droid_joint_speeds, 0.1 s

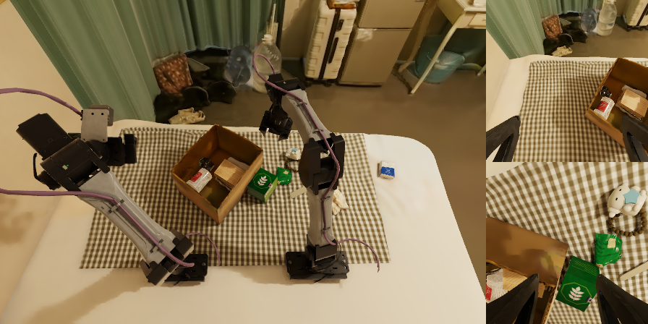R joints 15 119 119 -81 -5 33, 413 -104 199, 12 12 -99, -30 -94 -15, 52. L joints 50 66 106 -87 36 37, 208 319 441, 81 3 -59, 0 -100 -6, 90. Camera -195 -4 935, 56 1 -83, -1 -100 -2

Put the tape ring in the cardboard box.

[-0.29, 0.05, -0.04, 0.07, 0.03, -0.44, 0.47, 0.00, 0.00, 0.00, 0.00, 0.00, 0.00, 0.00]
